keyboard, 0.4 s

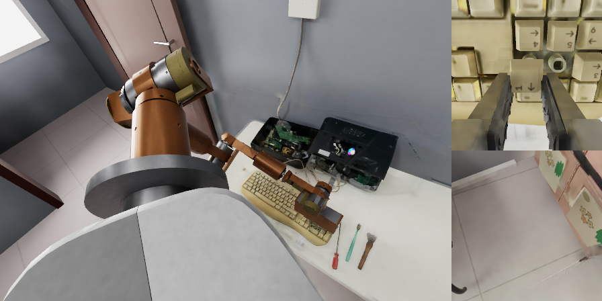R 722 779 -216, 61 74 27, 42 -2 -91, 84. L 195 896 341, 2 100 0, 74 -1 -67, 14. Base. Head 65 56. Camera 952, -14 74 65, 98 18 0

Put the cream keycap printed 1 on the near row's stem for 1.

L> d1 f5 s1 x3
